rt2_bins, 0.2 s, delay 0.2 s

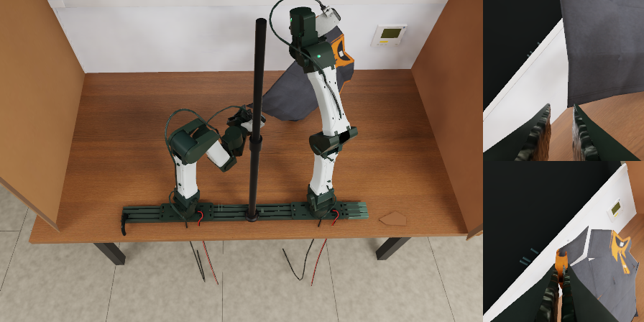R 394 -185 554, 92 -34 -21, -39 -67 -63, 11. L 343 20 209, 97 -22 12, -7 -67 -74, 28. Camera -556 45 1240, 54 0 -84, -1 -100 0

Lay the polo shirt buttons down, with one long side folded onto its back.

0 128 128 128 128 128 128 255 130 123 127 127 129 138 178
